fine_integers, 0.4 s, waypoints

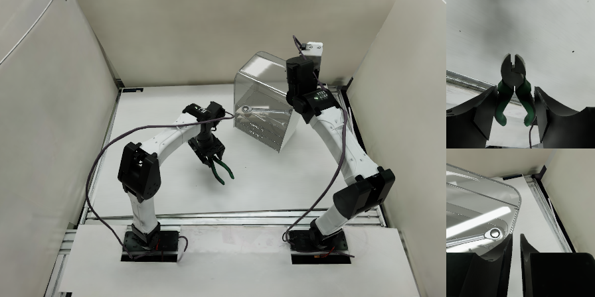R 433 -255 367, 85 -43 -30, -38 -90 21, 9. L 273 75 133, 6 -3 -100, 58 -81 6, 46. Camera -184 13 956, 53 2 -85, 0 -100 -3
43256,-25518,36720,22424,-2737,15555,895,27312,7511,13295,29477,9511,721,4564

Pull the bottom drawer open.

38256,-23518,37720,21157,593,16090,1396,25112,12111,18695,28863,10243,1012,54
